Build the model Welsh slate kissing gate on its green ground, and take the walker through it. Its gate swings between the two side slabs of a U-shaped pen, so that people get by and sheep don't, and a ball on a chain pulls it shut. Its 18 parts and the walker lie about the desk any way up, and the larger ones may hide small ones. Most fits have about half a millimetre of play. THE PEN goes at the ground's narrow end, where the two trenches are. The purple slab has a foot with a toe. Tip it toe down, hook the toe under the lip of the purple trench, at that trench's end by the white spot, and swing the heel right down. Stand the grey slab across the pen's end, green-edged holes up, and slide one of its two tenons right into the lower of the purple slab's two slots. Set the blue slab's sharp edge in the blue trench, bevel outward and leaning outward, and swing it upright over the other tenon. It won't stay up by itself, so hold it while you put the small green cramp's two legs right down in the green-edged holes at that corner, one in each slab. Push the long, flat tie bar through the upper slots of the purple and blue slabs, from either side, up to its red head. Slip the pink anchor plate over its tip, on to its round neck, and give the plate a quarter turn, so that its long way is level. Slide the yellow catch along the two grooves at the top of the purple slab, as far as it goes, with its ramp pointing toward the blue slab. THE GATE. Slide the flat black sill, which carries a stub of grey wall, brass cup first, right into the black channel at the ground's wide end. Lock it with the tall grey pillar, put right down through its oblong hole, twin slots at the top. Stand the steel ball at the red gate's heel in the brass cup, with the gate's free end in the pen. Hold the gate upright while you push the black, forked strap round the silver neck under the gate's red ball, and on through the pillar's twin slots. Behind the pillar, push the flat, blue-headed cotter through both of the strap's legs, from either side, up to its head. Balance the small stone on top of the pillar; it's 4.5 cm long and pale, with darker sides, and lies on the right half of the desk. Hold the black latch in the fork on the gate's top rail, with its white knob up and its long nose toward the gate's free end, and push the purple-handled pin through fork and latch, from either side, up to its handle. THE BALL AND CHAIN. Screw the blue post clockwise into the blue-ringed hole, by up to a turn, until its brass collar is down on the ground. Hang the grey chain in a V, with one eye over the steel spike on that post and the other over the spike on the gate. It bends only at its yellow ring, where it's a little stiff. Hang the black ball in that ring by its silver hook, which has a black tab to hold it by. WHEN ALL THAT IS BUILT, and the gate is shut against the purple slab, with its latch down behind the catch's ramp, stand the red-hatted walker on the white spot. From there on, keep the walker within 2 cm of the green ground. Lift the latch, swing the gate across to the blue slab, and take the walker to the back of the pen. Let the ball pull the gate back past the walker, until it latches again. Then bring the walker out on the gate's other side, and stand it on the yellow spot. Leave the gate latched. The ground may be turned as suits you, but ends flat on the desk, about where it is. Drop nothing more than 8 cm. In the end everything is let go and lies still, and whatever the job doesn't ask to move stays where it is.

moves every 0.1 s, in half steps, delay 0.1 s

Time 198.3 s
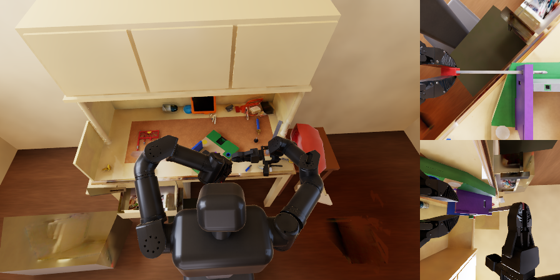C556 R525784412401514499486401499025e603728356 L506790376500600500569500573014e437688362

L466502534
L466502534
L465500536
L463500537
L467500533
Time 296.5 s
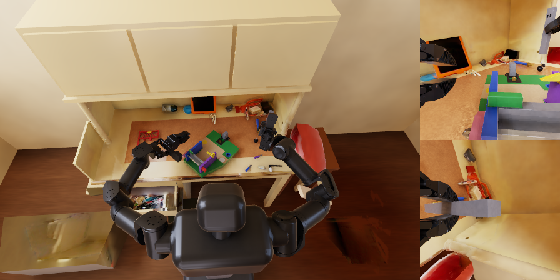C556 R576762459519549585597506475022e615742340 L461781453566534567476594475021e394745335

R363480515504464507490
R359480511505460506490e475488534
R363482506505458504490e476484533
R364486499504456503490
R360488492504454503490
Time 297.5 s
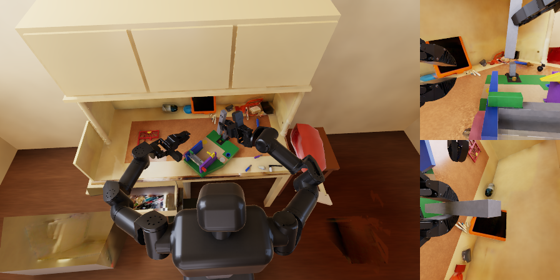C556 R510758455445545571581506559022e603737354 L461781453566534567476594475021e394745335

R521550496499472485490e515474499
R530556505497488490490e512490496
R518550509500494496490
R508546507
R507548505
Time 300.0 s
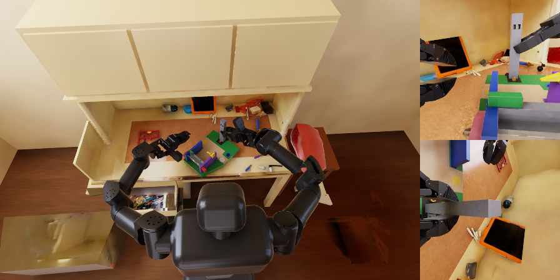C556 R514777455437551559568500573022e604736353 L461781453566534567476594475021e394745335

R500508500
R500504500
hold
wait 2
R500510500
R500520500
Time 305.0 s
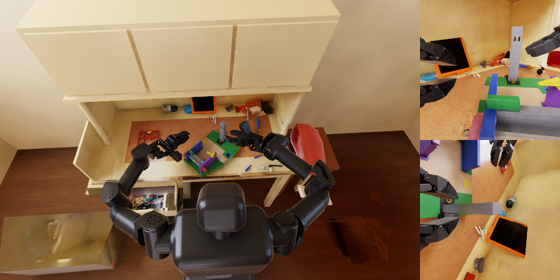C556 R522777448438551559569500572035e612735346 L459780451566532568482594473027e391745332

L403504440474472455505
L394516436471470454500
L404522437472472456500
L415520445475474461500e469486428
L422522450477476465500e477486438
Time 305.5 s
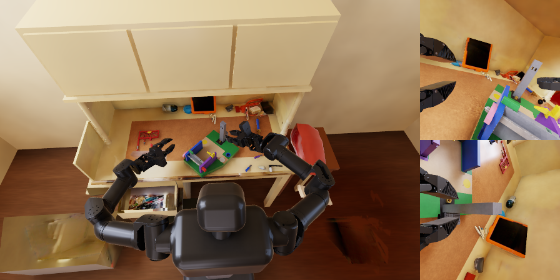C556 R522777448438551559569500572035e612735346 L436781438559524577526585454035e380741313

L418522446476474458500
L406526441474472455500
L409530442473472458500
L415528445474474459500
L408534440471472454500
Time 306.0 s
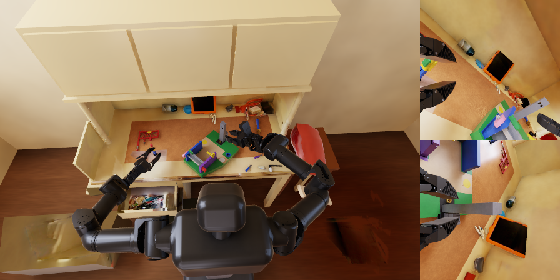C556 R521777448438551559569500572035e612735346 L414785425547520586567555450035e374734300

L393542434468466447500
L398548434467468450500
L409550439469472453500
L436544459478480466500
L457542473485486476500
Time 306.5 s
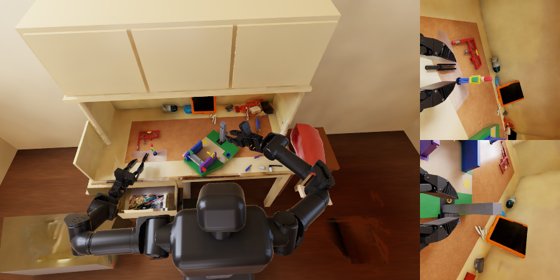C556 R521777447438551559569500572035e612735346 L389793412533524591593508465035e372725295

L478524489492492489500
L493510495
hold
hold
hold
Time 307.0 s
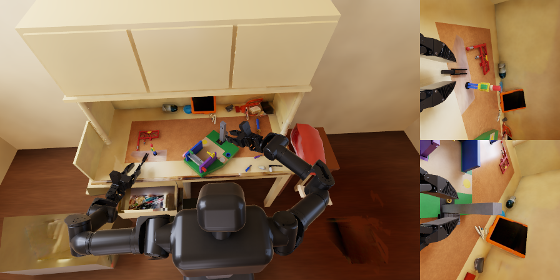C556 R521777447438551559569500572035e612735346 L385797410530527592595499469035e372726294

hold
L507516519
L515532537503500501500
L515530542
L508522537
L505516531
L509516529
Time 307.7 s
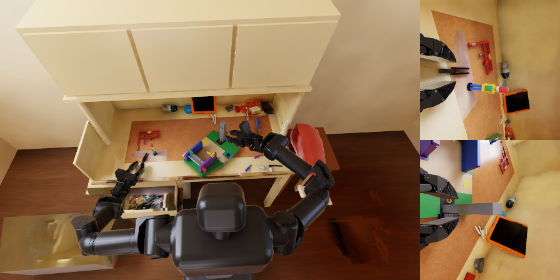C556 R521777447438551559569500572035e612735346 L388804417530527592595499469035e374736296

L503508519
L500498509
L497496504
hold
hold
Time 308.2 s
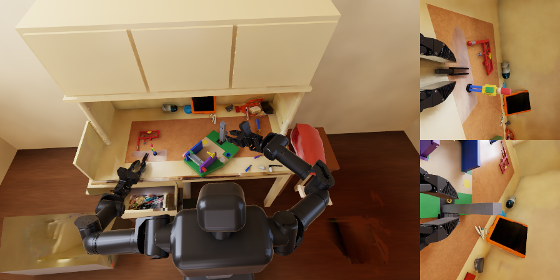C556 R521777447438551559569500572035e612735346 L389806419530526592595500469035e376740298

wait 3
L502500499500500500465
L502500499500500500465
L500500500500500500473
L500500500500500500491
L500500500500500500491
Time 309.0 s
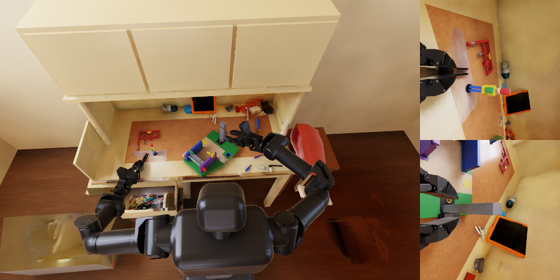C556 R521777447438551559569500572035e612735346 L388806420530526592595500469009e376740298

L500500500500500500491
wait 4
L500482500
L500466500
L498454501
L500454500
L500458500
L500460500
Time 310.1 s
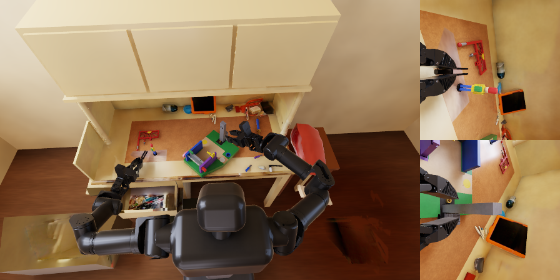C556 R521777447438551559569500572035e612735346 L388797420530526592595500469010e373732297

L502478499
L500492500
hold
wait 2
L498494496
L498488492501500497491
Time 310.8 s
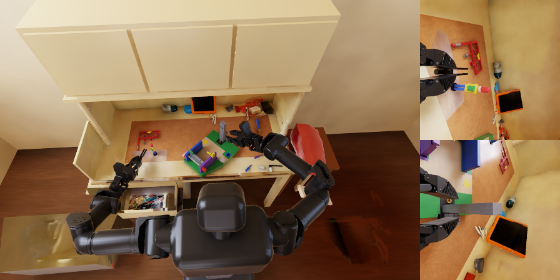C556 R521777447438551559569500572035e612735346 L389793420530526592595500469010e372728296

R505494497502498499500 L497482490
R510488493 L497484490501500497491
R521484489508494498500 L497482490500498496491
R528482485512488496500 L499480489
R539486480513484495500 L499480489500498496491
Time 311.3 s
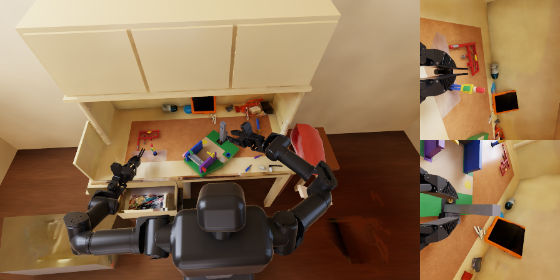C556 R524775446436549559566496575035e615734344 L387788418530524592595497470010e371724295

R543490475515482494500 L498482492501498493491
R555492471519478493500 L500484491501498493491
R558494468521474493500 L502480490501498493491
R564496467523474492500 L502468487502498486491
R566498466522474491500 L506458486501496479491
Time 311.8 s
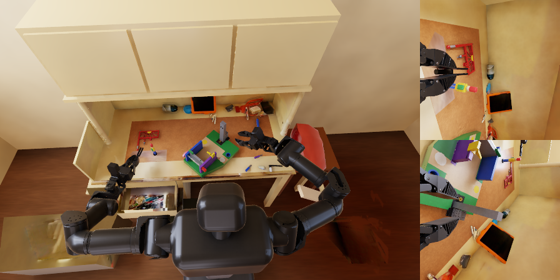C556 R535771439427543552548479585035e623730334 L387783416529522593596491472010e371718294

R565498468522476491500 L521442489500496470491
R562500472522476491500 L539432493500496462491
R560502473520476492500 L569424502500498457491
R561502475520476492500 L593420510498502454491
R561502475521476493500 L616422514496508457491
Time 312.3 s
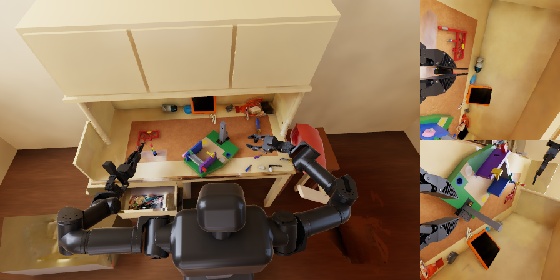C556 R549770430418540542524458588035e628728327 L396768415530513594589461477010e371708293

R563502474523476492500 L624424517495510464491
R563504474522476491500 L627432515493512470491
R560502473524474490500 L631436513494514471491e499506512
R558500477525474492500 L633442508492516477491e499520516
R557500479523476492500 L634452502491518482491
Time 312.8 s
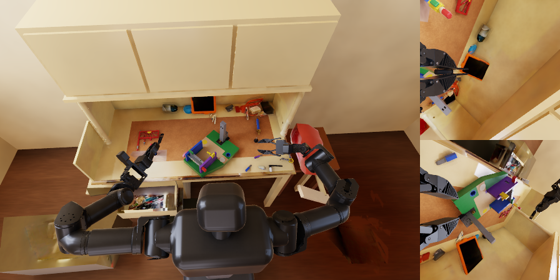C556 R562770422413539530502441581035e627730327 L423753418540509591573437474010e371706294

R550502483520480494500 L635454499492518484491
R544500484518484495500 L634452498493518486491
R535500489515486494500 L636460492493520490491
R528500492513488495500 L634462489492520493491
R520498494512490498500 L634470484492520497491
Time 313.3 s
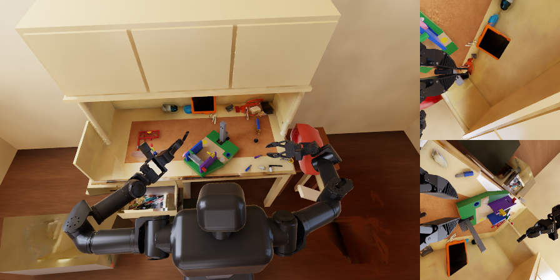C556 R574772416410540518482429568035e621736334 L460745417556514582560425472010e373726301

R517500493512490496500 L635476482491520500491e552616565
R499504498508492498500 L635494477491522505491e564606575
R482508505506496499500 L633500478492522506491
R467514506 L627520479490520512491
R457514509 L626534477489520517491
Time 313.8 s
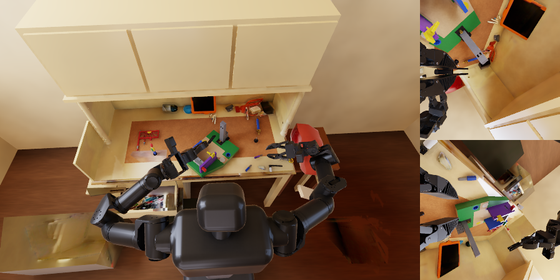C556 R573774415410541514476425561035e617739339 L493745412569525568558425469010e387751317

R450516508 L616556485489518522491
R452518507 L608568491491516525491e585534573
R450518508 L593592501491512530491e585528564
R448518509 L582602511493510531491
R446518508 L564606523495508530491
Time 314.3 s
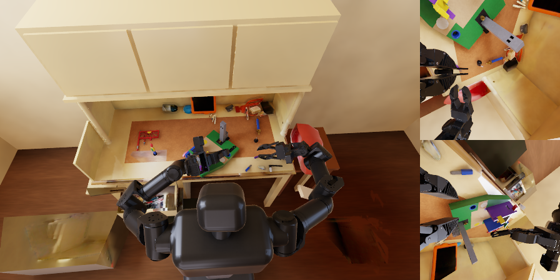C556 R562779417410541515475425561035e616740339 L518760409570543557568434467010e405759335

R447520507 L551600528495504525491
R449518506 L532580526498502517491
R454516506 L523562517498502510491e534518505
R473506505 L510532511e519514497
R492498502 L505510502
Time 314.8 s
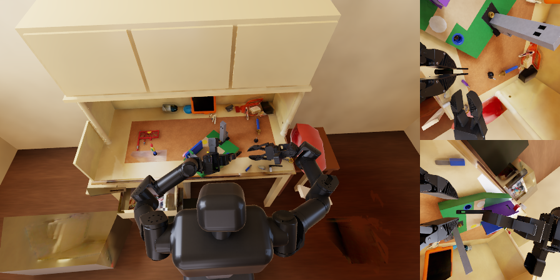C556 R549785419410541514475425561035e614742340 L529782415563558552578447466010e418762342

R501496502
R501496502
R503496501
R503496501
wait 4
R484506504
R468514508
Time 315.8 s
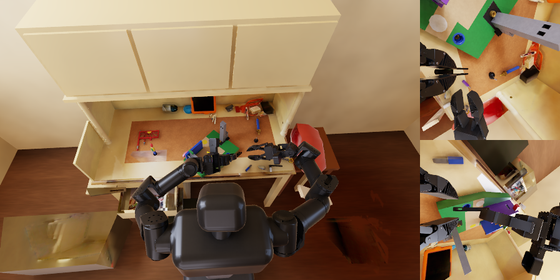C556 R548785419410541515476424561035e614743340 L530783415563558552578447466010e419762342

R460516505498500501500
R466514504
R474512502
R474510502
R476512501
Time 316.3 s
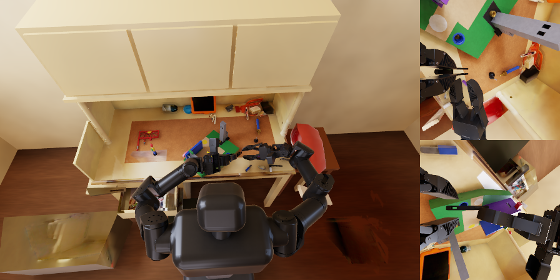C556 R541787421410541515476425561035e612744341 L530783415563558552578447466010e419762342

R475512500
R484508499
R492504497
R499504498
R499504498
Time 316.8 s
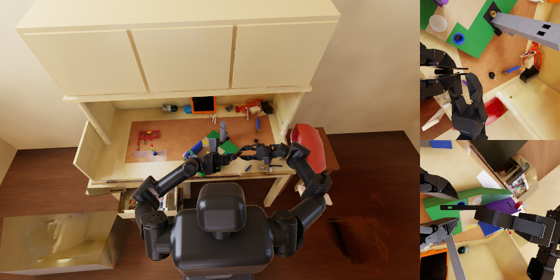C556 R538789421410540515477425561035e611745342 L530783415563558552578447466010e419762342

R499504498
R496502497
hold
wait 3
R500502500500500500466
R500500500500500500466
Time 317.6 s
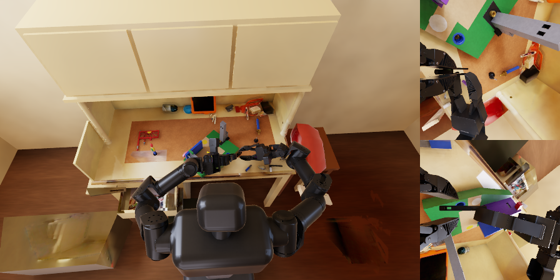C556 R537789421410541515476425561031e610745342 L530783415563558552578447466010e419762342

R500500500500500500475
R500500500500500500492
R500500500500500500491
R500500500500500500491
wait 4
L500500500500500500514
L500500500500500500514
L500500500500500500512
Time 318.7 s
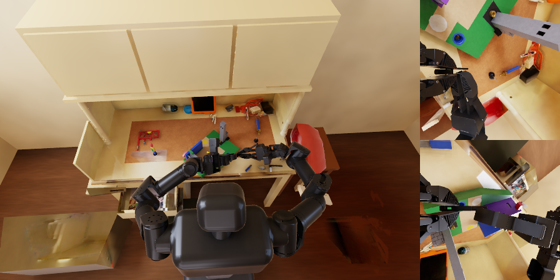C556 R537789421410541515476425562010e610745342 L530783415563558552578447466010e419762342

L499500498500500500506
hold
hold
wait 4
L485488488
L469474475
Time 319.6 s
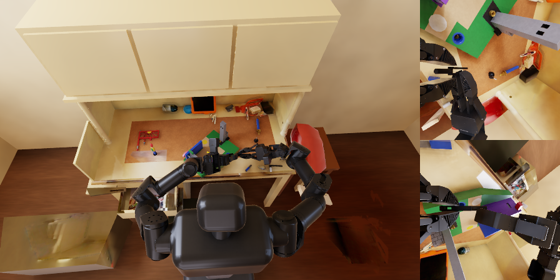C556 R537789421410541515476425562010e610745342 L529782414563558552578447466022e418762342

L461464468
L461464464
L461464464
L461464464
L460462467
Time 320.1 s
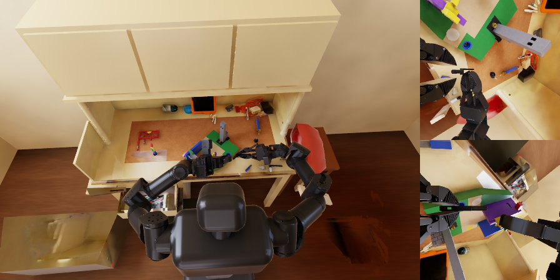C556 R537789421410541515476425562010e610745342 L520774406563558552578447466022e409760338

L460462467
L460462467e466494475
L462462466e468494474
L461464464
L459464465
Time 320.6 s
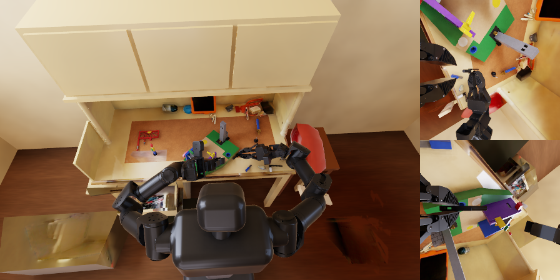C556 R537789421410541515476425562010e610745342 L510764398563558552577447466022e400757332

L462466470
L466468473
L480482483
L493494495
hold
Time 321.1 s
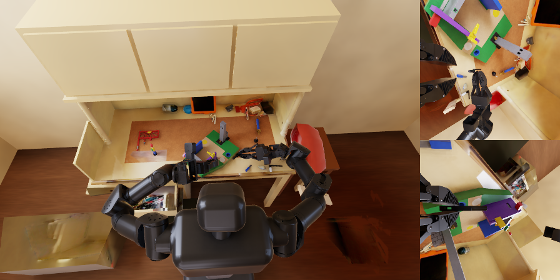C556 R537789421410541515476425562010e611745342 L502758392563558553578447466022e393753328

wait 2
R506486503495504494491
R512472505490510485491
R511474508486516478491
R503486505484516474491
R502496504482516473491
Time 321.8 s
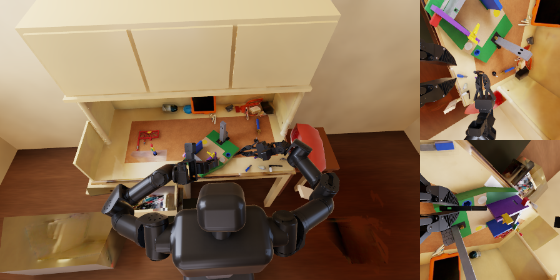C556 R540787423417553519474434570010e617739338 L502758392563558552577447466022e393753328

R505498506482518473491
R507500505483520475491
R510502502481520476491
R515504499477522474491
R519502497474526473491
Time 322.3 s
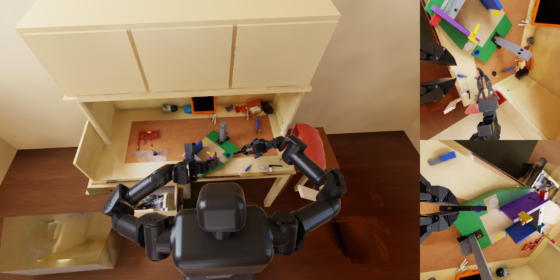C556 R544788425437574521476455586010e621732337 L502758392563558552578447466022e393753328

R524500490472532472491
R528504485468536469491
R526508477464540469491
R527510474463546472491
R518528479470538482491
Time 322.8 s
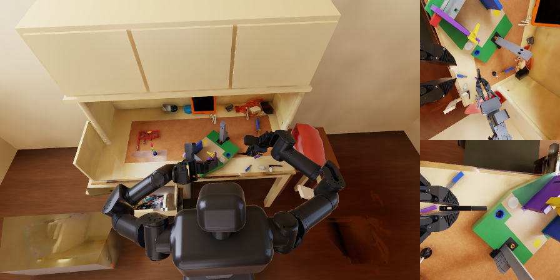C556 R551791422463592513496484599010e619728341 L502758392563558552578447466022e393753328

R510544488477530487491
R507548492487516493491
R501536497
R502534499
R502536499
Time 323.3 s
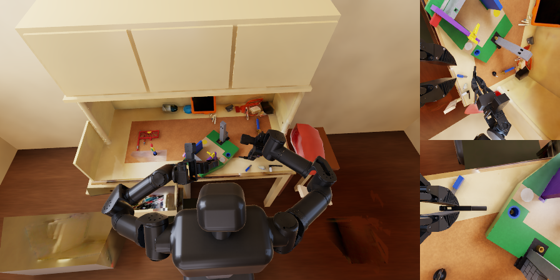C556 R554800419474597505517499599010e613730347 L502758392563558552578447466022e393753328

R499536498
R499536498
R499522498
R501510497
hold
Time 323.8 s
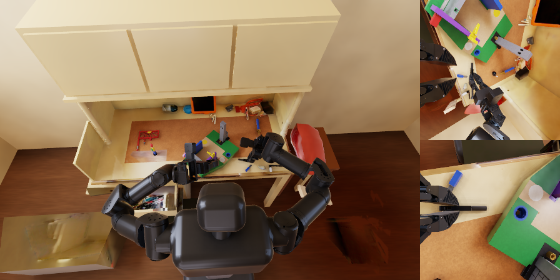C556 R554806419474597504517500599010e612733347 L502758392563558552578447466022e393753328

hold
R500500500500500500520
R500500500500500500520
R500500500500500500517
R500500500500500500508
hold
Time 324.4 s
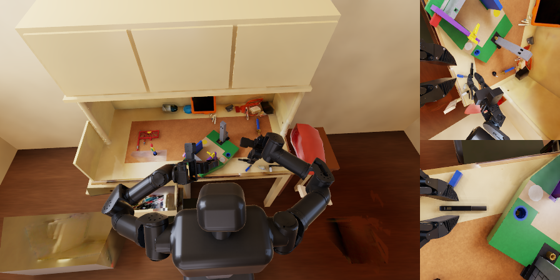C556 R554806419474597504517500599027e612733347 L502758392563558552578447466022e393753328

hold
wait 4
R502482499
R506464499
R509450500
R509446500
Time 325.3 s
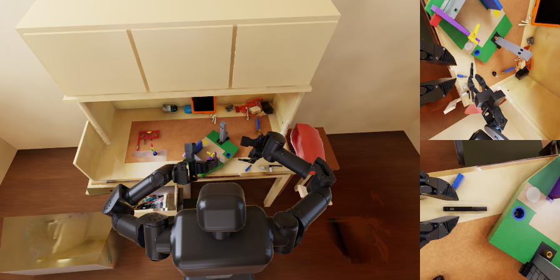C556 R555802418474597504517500599029e613731347 L502758392563558552578447466022e393753328

R507450501
R505456502
R503474501
R503488501
R502498499
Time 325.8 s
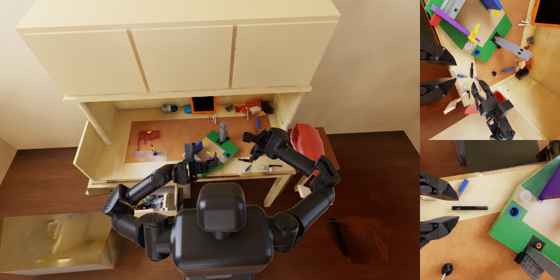C556 R556793419474597505517500599029e615727347 L502758392563558552578447466022e393752328

hold
hold
hold
L479478504501498502511
L456454507504496503511
L417438527508490507509
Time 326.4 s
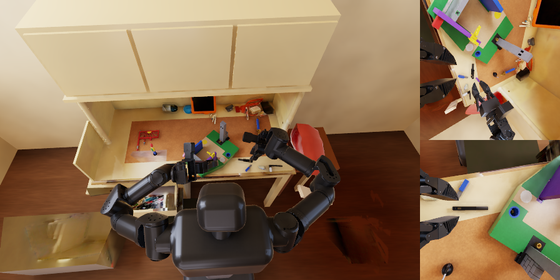C556 R557793418474597504517500599029e615727346 L499756392562559552578447467027e391750326

L392442540510488511500
L375454554512484514500
L373466555510484515500
L370482554509484513500
L369490557509484513500
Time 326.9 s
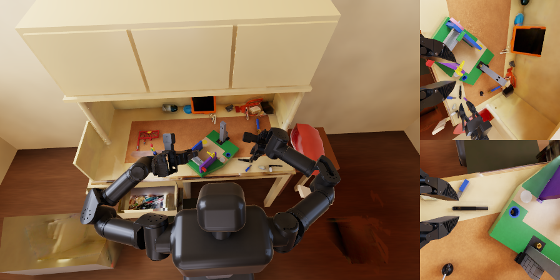C556 R557793418474597504517500599029e615727346 L472745402549560563587458472033e379735318

L369508557507484514500e478468453
L372516558509484513500e482474457
L373528555509484513500
L375534554507486514500
L383542552505486513500
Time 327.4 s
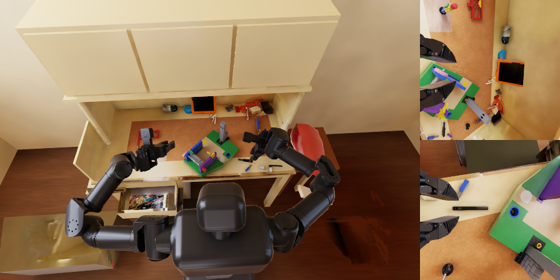C556 R557793418474597504517500599029e615727346 L439748417533559574594471481033e373726306

L390546548506486511500
L406544540505488509500
L417544535505490509500
L429542533504492507500
L434546530504492507500e505528504
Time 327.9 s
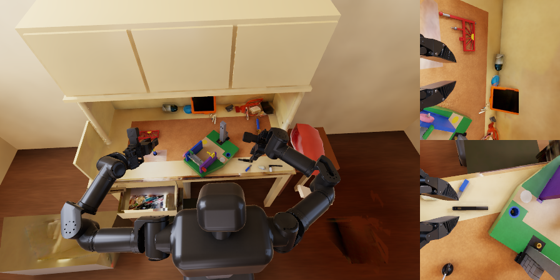C556 R557793418474597504517500599029e615727346 L414758428519557580598482490033e372724302

L441542529503492505500e507534505
L444544527503492505500
L445540529503494505500
L450546526502494504500
L452544525505494504500
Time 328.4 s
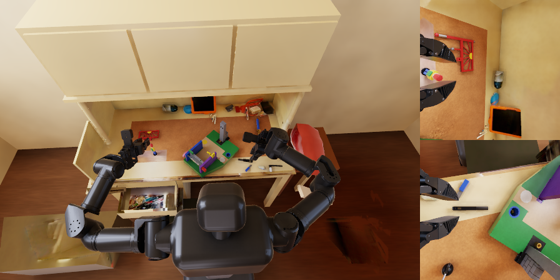C556 R557793418474597504517500599029e615727346 L399769435510556582599488496033e374730304

L455542526505494504500
L445560529503494505500
L434570537504492507500
L433580540504492507500
L438586541505492504500
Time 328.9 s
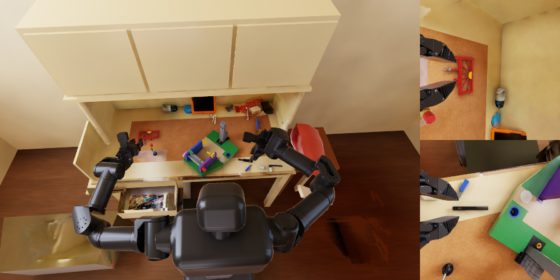C556 R557793418474597504517500599029e615727346 L383782443502553585600494501033e377739308

L456574532504494503500e532554531
L474560525e529544525
L490526514
L497506506
L502494504
